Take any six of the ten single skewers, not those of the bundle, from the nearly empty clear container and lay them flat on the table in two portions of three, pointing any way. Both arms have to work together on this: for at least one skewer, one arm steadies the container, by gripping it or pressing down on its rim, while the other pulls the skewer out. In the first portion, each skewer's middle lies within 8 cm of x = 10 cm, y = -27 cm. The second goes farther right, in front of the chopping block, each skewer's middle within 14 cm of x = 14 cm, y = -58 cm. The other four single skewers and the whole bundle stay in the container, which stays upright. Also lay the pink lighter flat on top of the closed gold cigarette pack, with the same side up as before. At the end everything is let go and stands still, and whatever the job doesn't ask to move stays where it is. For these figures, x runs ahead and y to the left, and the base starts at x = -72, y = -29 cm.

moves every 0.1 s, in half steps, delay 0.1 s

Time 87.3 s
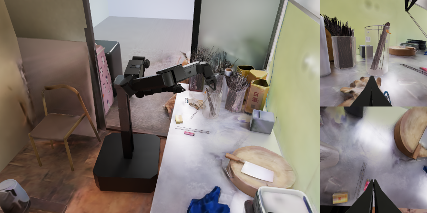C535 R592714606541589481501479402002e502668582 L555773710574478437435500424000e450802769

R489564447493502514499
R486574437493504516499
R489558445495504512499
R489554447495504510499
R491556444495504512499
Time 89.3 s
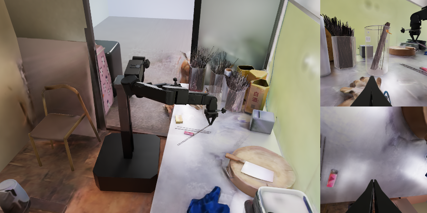C535 R584764572501595469514469406002e510693574 L555773710574478437435500424000e450802769

R487556443493502514499
R482572433491504517499e514554497
R487552455493502512499e510542497
R492550466497504510499
R494552460495502510499
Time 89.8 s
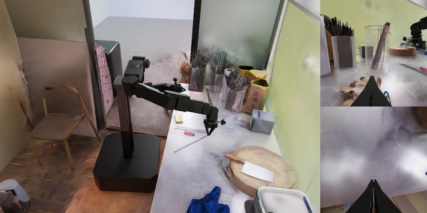C535 R581777562489593466517468407002e513702574 L555773710574478437435500424000e450802769

R493560452493502512499
R490552463495502510499
R492556462494502506499
R498560464
R498570462e515562513
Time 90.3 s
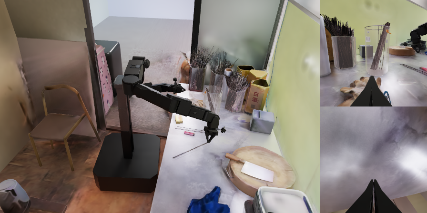C535 R581788555485592464519467407002e517710577 L555773710574478437435500424000e450802769

R490558471496502506499e508554508
R495550476
R505542476
R505528482
R497514488
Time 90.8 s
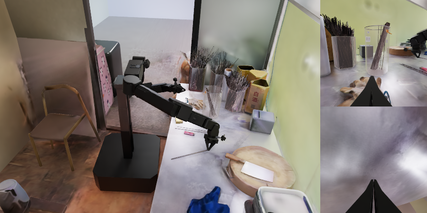C535 R581800549483591463519467408001e520720580 L555773710574478437435500424000e450802769

R495506490
R498504492498500500524
R498504494498500500524
R496504496498500500519
R496504498
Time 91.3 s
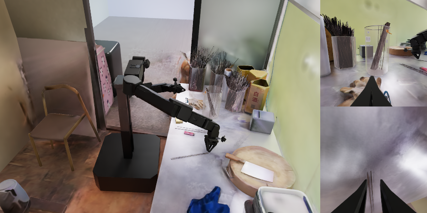C535 R581801548483591463518466408023e521721581 L555773710574478437435500424000e450802769

R496504498
R498504498
R498502496
R498486496
R500472496
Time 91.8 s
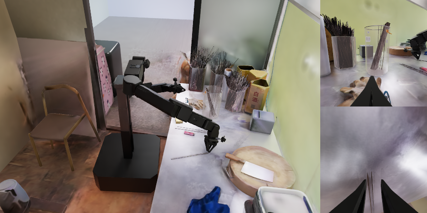C535 R581801549482591462519466408024e521721581 L555773710574478437435500424000e450802769

R500448498
R502424492
R503440490
R500476492
R498496496
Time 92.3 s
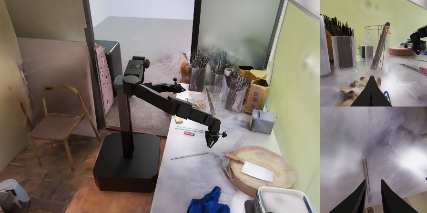C535 R581791549483591463519466408024e518715578 L555773710574478437435500424000e450802769

R494502496
R496502494
R496502494
R496502492
R496500492
R498500494
hold
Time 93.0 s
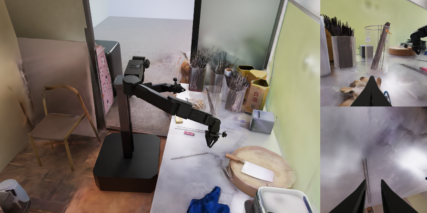C535 R581791549483591463519466408024e518714578 L555773710574478437435500424000e450802769

hold
hold
R501490520504500494500 L509482489502502502500
R504478538505502488500 L519464479
R504470562509498485500 L524432467502502500500
R517452579511496479500 L524420457502504500500
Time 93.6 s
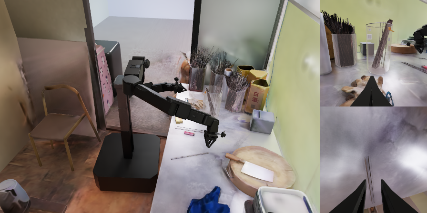C535 R579791551484592463514465407024e516713575 L558772709576483437436500423000e454802768

R515452587513494479500 L519416451500506498500
R508470564509492487500 L512440463498504496500
R505472558509494487500 L512442465500504496500
R508466562511500483500 L518444461502504502500
R508452576513498479500 L521422451502504500500
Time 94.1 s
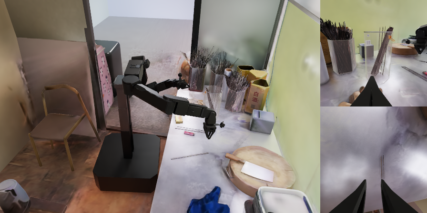C535 R582783564497595468510469406024e511707570 L564760703576489436436500423000e467802764

R508464562509496485500e492468498 L512432463
R506468564509494487500e494470500 L508440461500506498500
R505464560505500486500 L516446463
R505460580511496481500 L523422453500504500500
R504468564509494487500 L516440463
